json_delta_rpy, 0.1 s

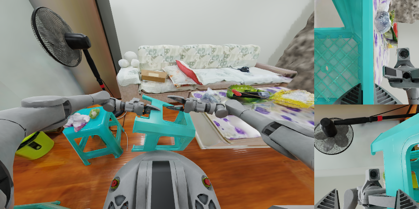R 556 -69 597, 28 96 -1, -7 1 -100, 83. L 535 7 532, 7 -97 -25, -1 -25 97, 13. Base. Camera 42 21 982, 79 -1 -62, -1 -100 0

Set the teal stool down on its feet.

{"right": {"position": {"x": -1.0, "y": 2.8, "z": -8.4}, "rotation": {"roll": 0.4, "pitch": 0.5, "yaw": 0.0}, "grip": 0.70}, "left": {"grip": 0.00}}
